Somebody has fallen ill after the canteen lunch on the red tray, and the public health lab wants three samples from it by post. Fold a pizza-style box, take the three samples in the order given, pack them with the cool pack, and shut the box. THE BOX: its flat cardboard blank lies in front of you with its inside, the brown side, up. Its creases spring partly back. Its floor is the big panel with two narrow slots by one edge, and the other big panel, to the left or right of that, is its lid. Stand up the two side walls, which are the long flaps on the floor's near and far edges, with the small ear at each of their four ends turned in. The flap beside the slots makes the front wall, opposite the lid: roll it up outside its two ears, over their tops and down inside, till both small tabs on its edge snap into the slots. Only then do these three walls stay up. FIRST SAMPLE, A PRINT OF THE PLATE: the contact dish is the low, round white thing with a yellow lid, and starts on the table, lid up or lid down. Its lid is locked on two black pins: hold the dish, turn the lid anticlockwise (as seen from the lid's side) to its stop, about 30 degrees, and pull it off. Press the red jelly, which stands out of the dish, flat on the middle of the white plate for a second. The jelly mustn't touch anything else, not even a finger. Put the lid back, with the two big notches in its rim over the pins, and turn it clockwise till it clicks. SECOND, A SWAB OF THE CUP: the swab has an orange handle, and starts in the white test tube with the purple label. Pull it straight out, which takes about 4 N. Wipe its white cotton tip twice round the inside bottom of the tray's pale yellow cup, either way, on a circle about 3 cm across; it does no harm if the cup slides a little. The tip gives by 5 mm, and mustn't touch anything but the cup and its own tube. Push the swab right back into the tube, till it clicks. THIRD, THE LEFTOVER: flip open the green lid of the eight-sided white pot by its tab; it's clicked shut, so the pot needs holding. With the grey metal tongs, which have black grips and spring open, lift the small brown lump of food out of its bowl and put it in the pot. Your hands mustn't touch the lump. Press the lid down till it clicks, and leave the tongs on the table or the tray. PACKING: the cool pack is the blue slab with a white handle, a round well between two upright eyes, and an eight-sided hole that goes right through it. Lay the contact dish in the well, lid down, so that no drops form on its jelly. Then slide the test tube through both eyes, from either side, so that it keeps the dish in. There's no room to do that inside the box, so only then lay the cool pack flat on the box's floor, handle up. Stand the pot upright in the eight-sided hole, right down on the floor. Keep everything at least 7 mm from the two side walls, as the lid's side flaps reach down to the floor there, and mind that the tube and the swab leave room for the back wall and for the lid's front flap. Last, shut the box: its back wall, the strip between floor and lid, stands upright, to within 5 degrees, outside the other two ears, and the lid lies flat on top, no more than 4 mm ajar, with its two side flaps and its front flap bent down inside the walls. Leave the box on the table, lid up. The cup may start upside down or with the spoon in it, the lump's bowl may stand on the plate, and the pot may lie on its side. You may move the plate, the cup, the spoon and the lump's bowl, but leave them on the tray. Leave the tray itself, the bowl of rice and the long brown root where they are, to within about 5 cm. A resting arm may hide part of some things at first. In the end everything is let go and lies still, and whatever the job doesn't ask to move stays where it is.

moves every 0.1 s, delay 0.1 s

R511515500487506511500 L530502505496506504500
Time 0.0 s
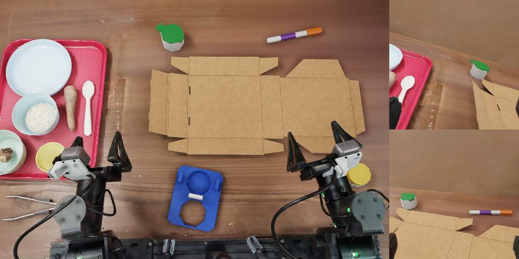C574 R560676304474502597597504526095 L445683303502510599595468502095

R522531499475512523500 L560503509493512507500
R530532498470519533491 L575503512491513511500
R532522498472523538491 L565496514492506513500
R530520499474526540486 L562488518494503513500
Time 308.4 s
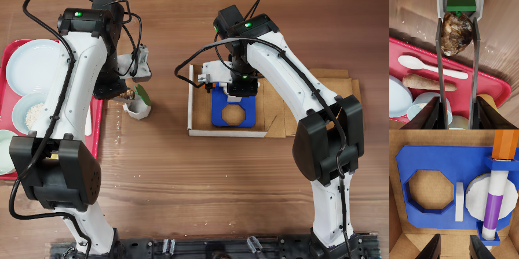C574 R526705338502600499503501600023 L448688331483598495538502408029

R498491501 L497518499496499502500
R498491501 L497518498496499502500
R498494500 L497518498495499501500
R499497500 L498516497495499501500
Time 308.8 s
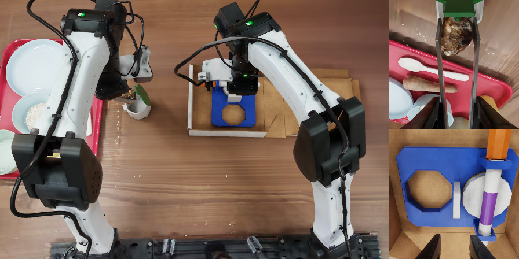C574 R526703339501600500503500600023 L448689331482598495538503408029

L499512498496499501500
L500506499
L499502500
hold
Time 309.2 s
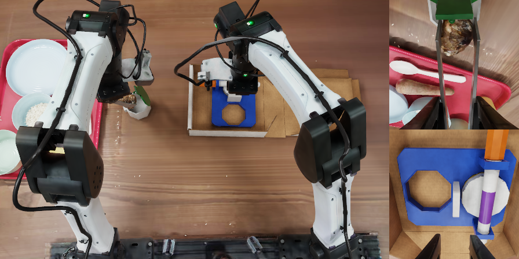C574 R526702339501600501503499600023 L447693330481598491538499408029

hold
hold
hold
L503506503
L506511506
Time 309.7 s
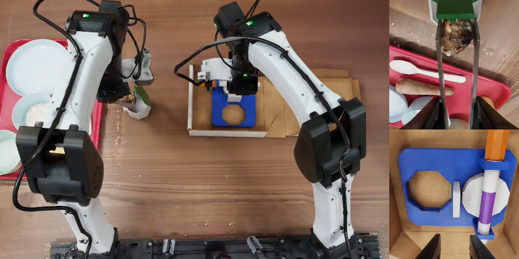C574 R526702339501600501503499600023 L447693330481598492539500408029

L507517506
L508519504
L509519502
L508519501
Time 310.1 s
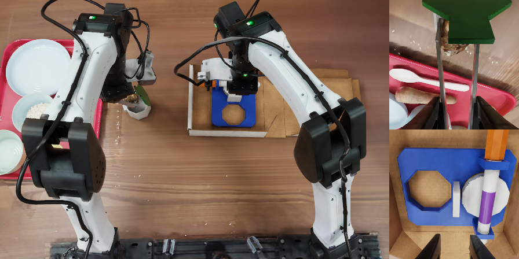C574 R526702339501600501503499600023 L449699333481598492540500408029

L506516500
L504513499
L503509499
L503508500
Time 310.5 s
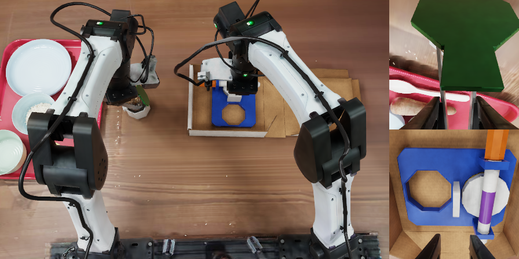C574 R526702339501600501503499600023 L449704333481598491540500408029

L503506500
L503503499
L503501499
L503500500
